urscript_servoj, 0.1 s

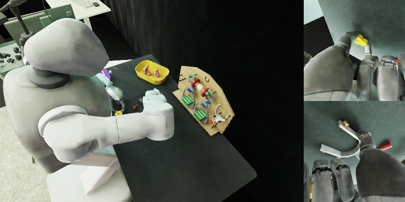R joints 94 -14 -36 79 -91 1 -14, 445 43 17, -1 -1 -100, -84 -55 1, 70, tips -59 -57 202, -58 -142 201, -27 -79 96, -7 -82 91, 12 -87 82. L joints 41 -70 3 113 -111 -15 5, 233 121 18, -19 -47 -86, 92 -38 0, 30, tips -51 75 195, -51 116 195, -26 79 97, -7 82 92, 11 86 82. Camera 86 -554 926, 32 54 -78, 86 -51 0
servoj([1.6345, -0.2454, -0.6277, 1.3804, -1.5859, 0.0212, -0.2361]) # right
rq_move(66) # right
set_thumb([-0.059, -0.057, 0.202]) # right
set_index([-0.058, -0.142, 0.201]) # right
set_middle([-0.027, -0.079, 0.096]) # right
set_ring([-0.007, -0.082, 0.091]) # right
set_little([0.012, -0.087, 0.082]) # right
servoj([0.7107, -1.2302, 0.0579, 1.9664, -1.9442, -0.2692, 0.0841]) # left
rq_move(175) # left
set_thumb([-0.051, 0.075, 0.195]) # left
set_index([-0.051, 0.116, 0.195]) # left
set_middle([-0.026, 0.079, 0.097]) # left
set_ring([-0.007, 0.082, 0.092]) # left
set_little([0.011, 0.086, 0.082]) # left

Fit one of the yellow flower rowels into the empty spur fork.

rq_move(183) # right
servoj([0.7298, -1.2788, 0.0728, 2.0300, -1.9250, -0.2408, 0.0755]) # left
rq_move(255) # left
